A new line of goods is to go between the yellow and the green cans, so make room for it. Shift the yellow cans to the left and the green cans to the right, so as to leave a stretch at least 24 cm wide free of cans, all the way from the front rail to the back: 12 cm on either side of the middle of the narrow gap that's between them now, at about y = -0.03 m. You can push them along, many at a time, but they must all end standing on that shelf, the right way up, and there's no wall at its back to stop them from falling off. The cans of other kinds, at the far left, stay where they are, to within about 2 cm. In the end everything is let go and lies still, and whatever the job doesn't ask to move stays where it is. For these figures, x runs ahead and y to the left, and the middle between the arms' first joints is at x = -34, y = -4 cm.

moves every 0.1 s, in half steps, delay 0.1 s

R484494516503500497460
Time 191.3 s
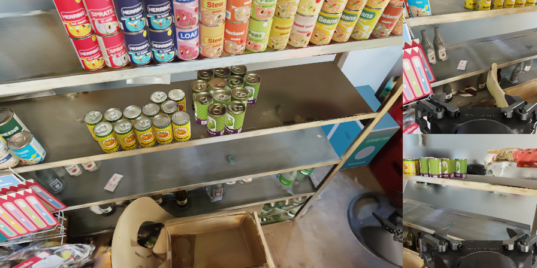C552 R623666324448527581584496555103e617685196 L406671279518560578598498479103e435638141

R467490529508500496460
R436480548514496490460e508496502
R421476562518496483460e512498508
R405476559518494478460
R403472557522494478460
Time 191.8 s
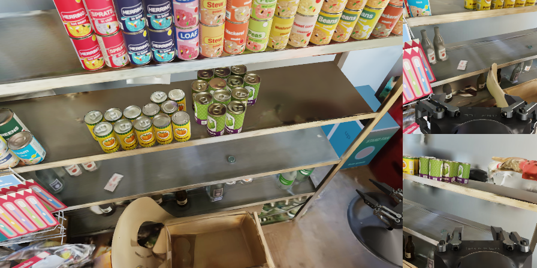C552 R611663335450524584582483554042e618685198 L406671279518560578598498479103e435638141

R398470553523494476466
R397472550521494475479
R393472545521494473493
R393474543521494473500
R391474538521494473500
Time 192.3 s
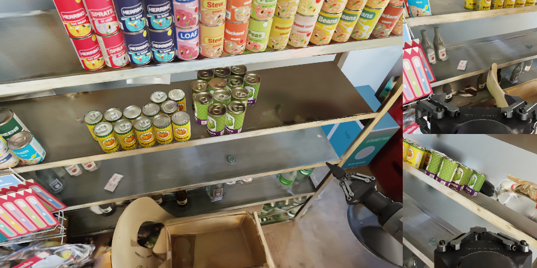C552 R588657350453519586574454550000e619689208 L406671279518560578598498479103e435638141

R391474536522494471500
R389476531521494469500
R388476528521494469500
R387476524521494469500
R388480522519494468500
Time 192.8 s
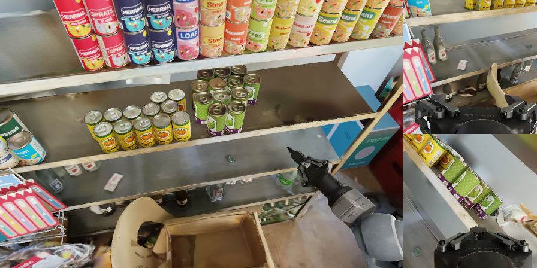C552 R561652359456516588555427540000e626689225 L406671279518560578598498479103e435638141

R386480519519494466500
R387480518519496466500
R387482516518496466500e461508620
R387484516518494464500e437512616
R384484513518494466500
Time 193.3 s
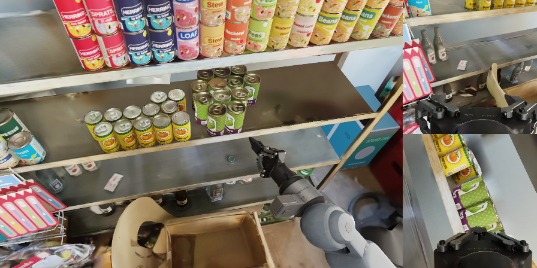C552 R534647365459514590526407527000e626687255 L406671279518560578598498479103e435638141

R388488514518496464500
R402488510514496469500e421504581
R418492507510496476500e419510555
R444494505508498484500
R463498503504500487500
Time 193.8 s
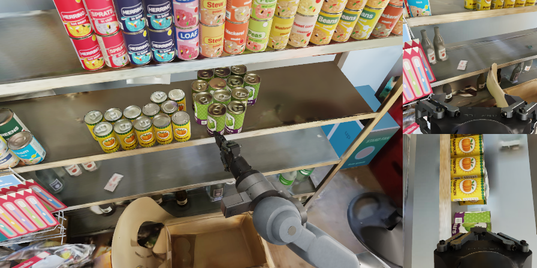C552 R510644367460513591499401514000e609688276 L406671279518560578598498479103e435638141

R482500503502500492500e468512500
R494498500e477518486
R502504501
hold
hold
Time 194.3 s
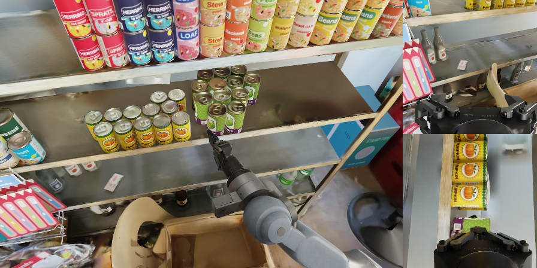C552 R506643367461514591495401512000e602689278 L406671279518560578598498479103e435638141

hold
R498502508
R493502515
R485502533e450524486
R480502548e432526484
R476514561497506501500
R472514573500508500500
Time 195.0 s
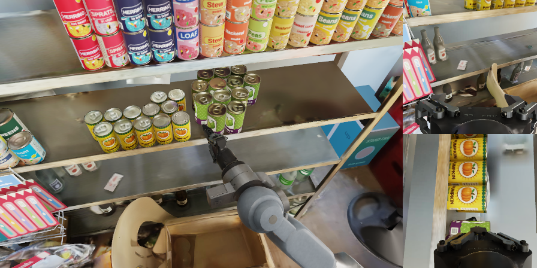C552 R502644375461513591495401512000e594692277 L406671279518560578598498479103e435638141

R463510574
R462512572498504499500
R466510573e454484531
R467508575
R474514578
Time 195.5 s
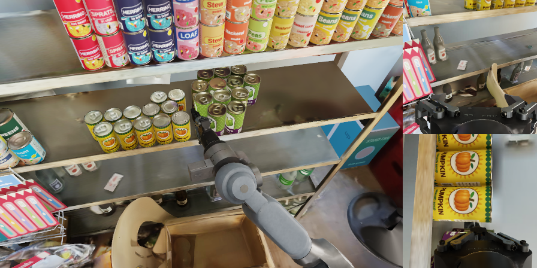C552 R492646395464513592495401513000e582688285 L406671279518560578598498479103e435638141

R476514579
R474516573500498500500e489468541
R469516568500494500500e496464543
R463516555499494497500
R455514542499494497500
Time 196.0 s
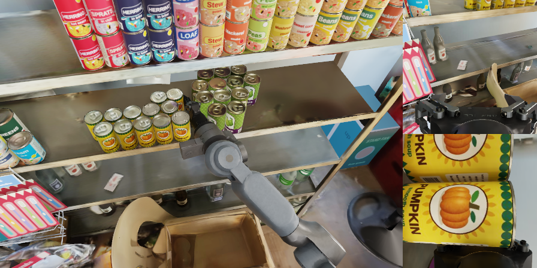C552 R485649411461513591496401512000e577682293 L406671279518560578598498479103e435638141

R440510522500492500500
R437510511500492500500e488470530
R434506497501492498500e494468532
R437500492501494496500
R434500483500494500500
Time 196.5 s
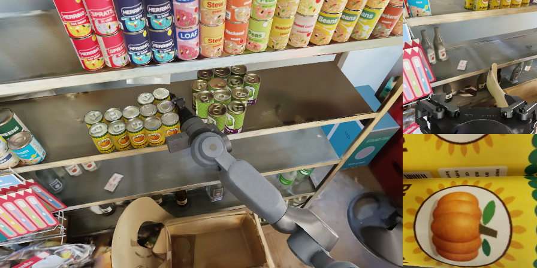C552 R472651415456513589494401512000e572676299 L406671279518560578598498479103e435638141

R428498474500492500500
R429498472500492500500e477476518
R430496475500494500500e480472521
R436496477503494499500
R438496477501494498500
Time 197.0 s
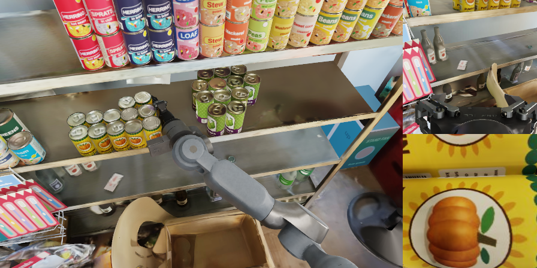C552 R457651411453514587494401512000e566671302 L406671279518560578598498479103e435638141

R451498482
R463494486503496499500
R478496491
R488498492
R492498493
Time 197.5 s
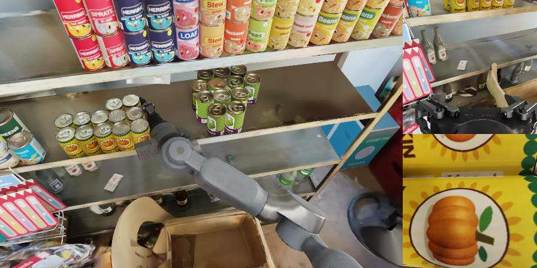C552 R449650408451514586493401512000e564666306 L406671279518560578598498479103e435638141

R492498493
R492498493
R492498493
R492498493
R493498496
R493498496
R495498496
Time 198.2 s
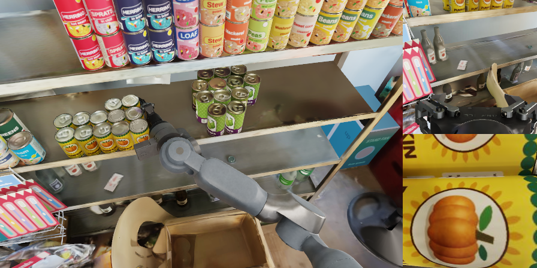C552 R448650408450514586493401512000e564666306 L406671279518560578598498479103e435638141

hold
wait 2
R511500506500502500500
R522500509500504500500
R551504525500510500500
R577510540500516500500
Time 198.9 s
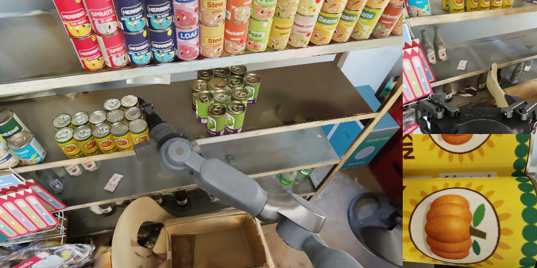C552 R449649408451513586493401511000e564666306 L406671279518560578598498479103e435638141

R590508559500520500500
R588500567501520503500
R572494576507518504500
R559492584511518504500
R546502585506516500500
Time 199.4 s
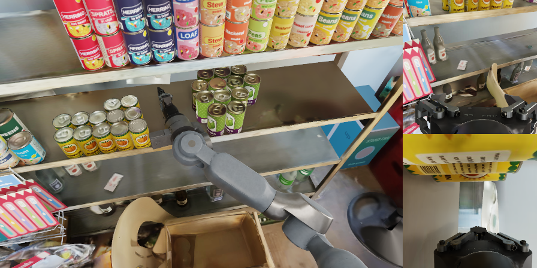C552 R466648423464507593498400507000e567666306 L406671279518560578598498479103e435638141

R543506581500514500500
R555506571500514500500
R561506558500516500500
R568506541498516499500
R575502529498516499500
